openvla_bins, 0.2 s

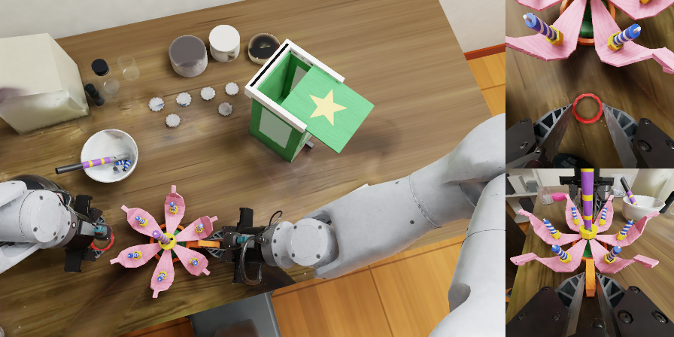R -87 154 824, -80 9 59, 10 -96 28, 13. L -317 146 838, 13 29 95, -3 96 -29, 46. Camera 870, 4 -28 -96

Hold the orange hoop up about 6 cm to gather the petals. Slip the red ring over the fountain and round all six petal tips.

128 128 128 128 128 128 0 129 127 127 128 128 128 2
